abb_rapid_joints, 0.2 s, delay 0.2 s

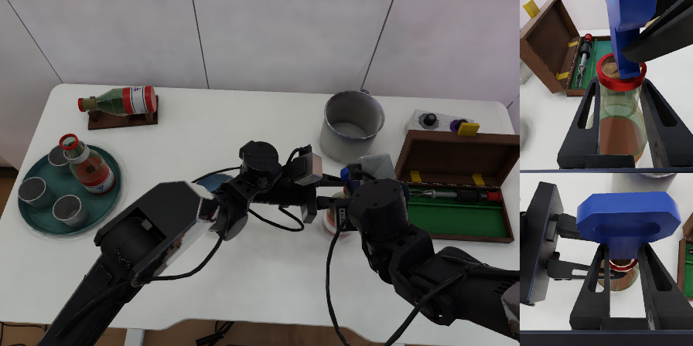R joints 38 99 -39 -21 -25 14, 344 -158 210, 83 8 -55, 15 -99 8, 23. L joints -42 149 -82 -60 -47 6, 356 -153 163, 1 -100 -9, -100 -1 -4, 32. Camera 52 -4 790, 48 2 -88, 4 -100 0
T_ROB_R: MoveAbsJ [37.7,99.0,-39.2,-20.7,-25.2,14.4], vmax, fine, tool0;
T_ROB_R: g_MoveTo 23.4;
T_ROB_L: MoveAbsJ [-41.7,148.9,-82.4,-60.3,-47.1,6.5], vmax, fine, tool0;
T_ROB_L: g_MoveTo 32.0;

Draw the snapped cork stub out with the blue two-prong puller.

T_ROB_R: MoveAbsJ [38.1,95.7,-42.0,-22.7,-25.9,14.1], vmax, fine, tool0;
T_ROB_R: g_MoveTo 0.0;
T_ROB_L: MoveAbsJ [-40.9,147.7,-81.7,-56.6,-46.3,6.7], vmax, fine, tool0;
T_ROB_L: g_MoveTo 0.0;
